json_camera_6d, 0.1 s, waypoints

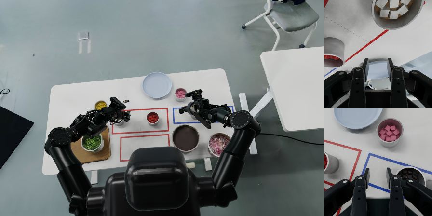R 138 -1 1292, -24 -3 97, 94 -28 22, 36. L -209 15 1290, 32 -13 94, -76 -62 17, 35. Camera 1313, -2 -40 -91
{"right": {"position": [0.138, -0.001, 1.292], "rotation": [-0.265, -0.960, -0.090, 0.935, -0.278, 0.220], "gripper": 0.036}, "left": {"position": [-0.209, 0.015, 1.290], "rotation": [-0.564, 0.770, 0.298, -0.762, -0.624, 0.170], "gripper": 0.035}}

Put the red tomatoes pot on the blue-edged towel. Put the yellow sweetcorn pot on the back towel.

{"right": {"position": [0.088, 0.007, 1.296], "rotation": [-0.292, -0.954, -0.069, 0.924, -0.300, 0.239], "gripper": 0.036}, "left": {"position": [-0.254, 0.006, 1.301], "rotation": [-0.566, 0.767, 0.301, -0.761, -0.627, 0.166], "gripper": 0.036}}
